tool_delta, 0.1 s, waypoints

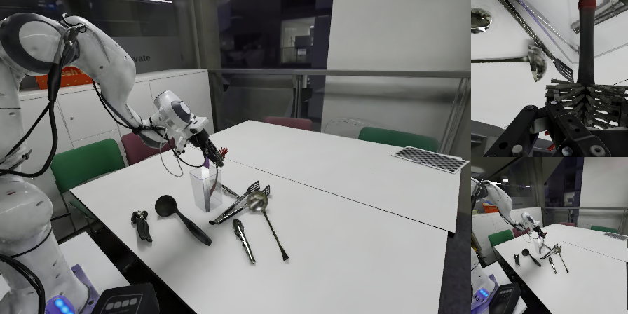R -85 428 896, 56 83 6, -11 0 99, 49. Camera 637, -2 42 91, 100 6 0

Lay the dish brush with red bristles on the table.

R484485428498465504460
